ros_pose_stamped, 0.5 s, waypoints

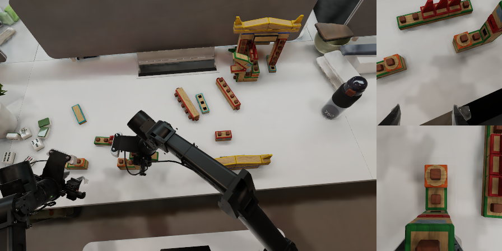R 341 143 109, 3 50 -87, 100 -7 -1, 31. L 256 316 189, 53 -19 -83, -39 -92 -3, 43. Camera 39 -28 903, 46 -1 -89, -7 -100 -2
right_pose: {position: {x: 0.3413, y: 0.1429, z: 0.1089}, orientation: {x: -0.709, y: -0.656, z: -0.187, w: 0.178}}
right_gripper: {position: 0.0311}
left_pose: {position: {x: 0.2558, y: 0.3163, z: 0.1895}, orientation: {x: 0.936, y: -0.193, z: 0.290, w: 0.043}}
left_gripper: {position: 0.0434}

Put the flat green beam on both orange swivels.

right_pose: {position: {x: 0.3402, y: 0.1427, z: 0.1081}, orientation: {x: -0.709, y: -0.656, z: -0.187, w: 0.178}}
right_gripper: {position: 0.0449}
left_pose: {position: {x: 0.2560, y: 0.3163, z: 0.1899}, orientation: {x: 0.936, y: -0.193, z: 0.291, w: 0.043}}
left_gripper: {position: 0.0498}
